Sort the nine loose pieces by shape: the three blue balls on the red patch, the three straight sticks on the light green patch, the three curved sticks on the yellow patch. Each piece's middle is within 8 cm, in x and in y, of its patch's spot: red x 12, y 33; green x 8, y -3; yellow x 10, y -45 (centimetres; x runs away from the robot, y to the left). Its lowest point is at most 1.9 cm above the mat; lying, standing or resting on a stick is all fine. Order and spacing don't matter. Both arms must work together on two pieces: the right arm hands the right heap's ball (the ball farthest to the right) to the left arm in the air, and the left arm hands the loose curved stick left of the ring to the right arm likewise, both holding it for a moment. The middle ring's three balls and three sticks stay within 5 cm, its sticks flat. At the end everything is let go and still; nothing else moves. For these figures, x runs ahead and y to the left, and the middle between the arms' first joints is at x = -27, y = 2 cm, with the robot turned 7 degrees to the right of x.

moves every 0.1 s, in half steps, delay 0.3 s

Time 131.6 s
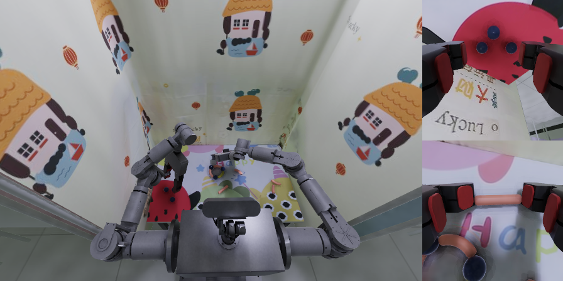C550 R519783450485579560597500524061e590665355 L433760377476595481556498418106e415678353

R502464501
R500450500
R500442500e502456487
R500442500e500456487
R499466502
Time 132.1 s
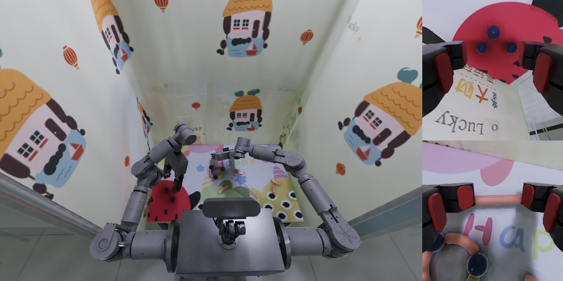C550 R518778449485579560597500524061e590662354 L433760377476595481556498418106e415678353

R500490500
hold
hold
hold
hold
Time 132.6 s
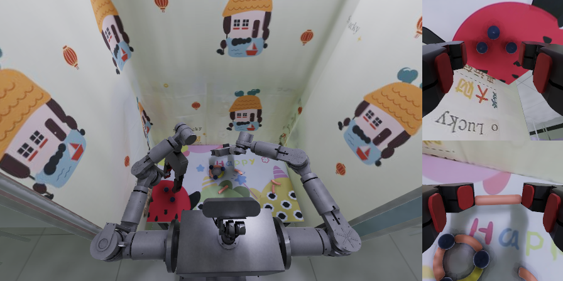C550 R518769450485578560597500524062e591655352 L433760377476595481556498418106e415678353

R499500497e500500500
R493502486497494496490e499496497
R488502470496488494490e499492497
R481502456493484492490e500486496
R478502443492478489490e499482493
R474504428490474489490e498478490
R472502418489470486490e498476490
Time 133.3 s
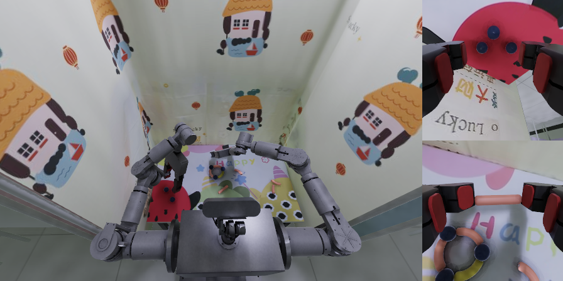C550 R517770445484580557595498530062e591654352 L433760377476595481556498418106e415678353

R472502409489466486490e498476490
R471502398489464486490e499474488
R470498391486462487490e498472486
R472496387486458487490e498472486
R473494383485458489490e499470484
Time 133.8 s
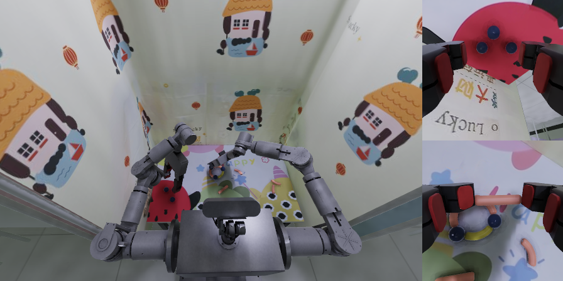C550 R510771425480587545583491554062e591649350 L433760377476595481556498418106e415678353

R478494383486458491490e499472484
R479492386488460492490e501472485
R482490389487462494490e498476486
R486488398489464495490e498478486
R488488408490466498490e500480487
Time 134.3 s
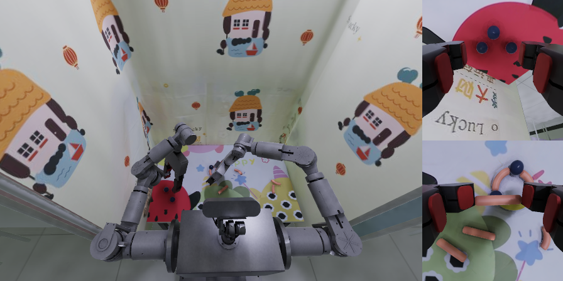C550 R503770395476594525556492583062e590642346 L433760377476595481556498418106e415678353

R491488421492472498490e499482488
R493490435494478499490e498486490
R494492453494484499490e497490492
R498496472496490498490e497496496
R499498488e498498499
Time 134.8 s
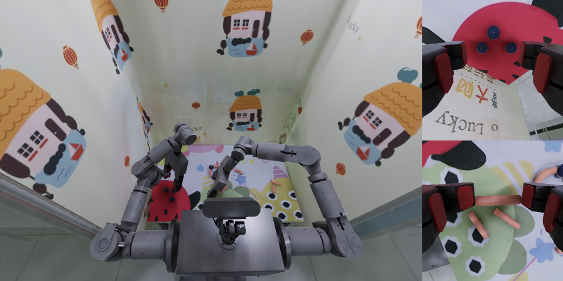C550 R499767371474596510528498596062e590637343 L433760377476595481556498418106e415678353

hold
hold
hold
hold
R501512498
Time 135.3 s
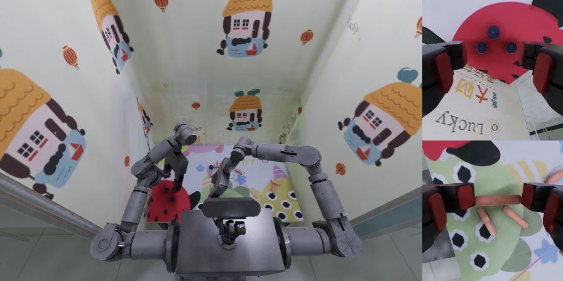C550 R499766365475597506522500597062e590636342 L433760377476595481556498418106e415678353

R500524500
R500528500
R501530498
R500528500
R500528500
R500530500
R500530500
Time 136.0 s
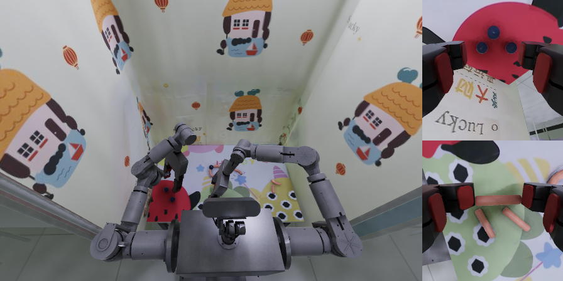C550 R499772366475597506522500597062e589638343 L433760377476595481556498418106e415678353

R500528500
R500528500
R500522500
R501514498
R500506500500500500540
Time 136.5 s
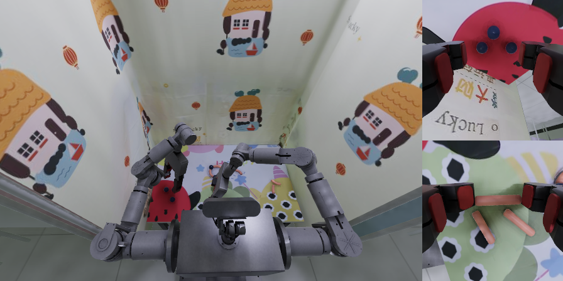C550 R499779366475597506522500597062e587641345 L433760377476595481556498418106e415678353

R500502500500500500540e507508508
R500500500500500500540e507508508
R500500500500500500513
R500490500500500500526
R504486500
